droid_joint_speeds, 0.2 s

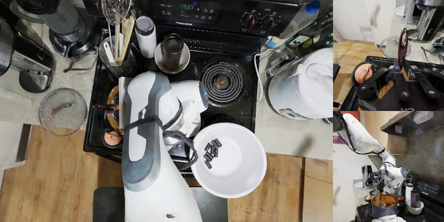R joints -8 13 4 -125 61 112 47, 529 152 203, -2 83 -56, 100 2 -2, 15. Camera 446 -33 861, 11 -1 -99, -3 -100 1

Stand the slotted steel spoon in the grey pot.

[0.03, 0.15, 0.04, 0.00, 0.06, 0.12, -0.10, 1.00]
